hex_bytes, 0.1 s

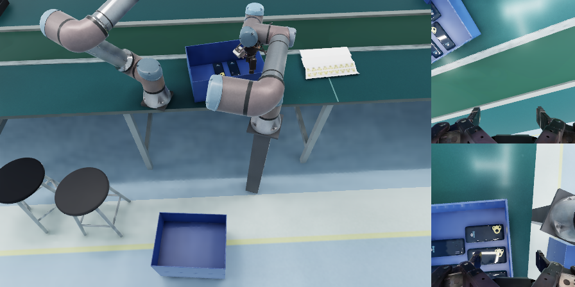R 155 956 1128, 0 100 0, 10 0 -100, 87. L -284 725 1470, 14 89 44, -95 0 30, 88. Camera 1144, -2 82 57, 100 2 0

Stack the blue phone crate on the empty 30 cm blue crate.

8047FE7FD800800800000800800800800800800000
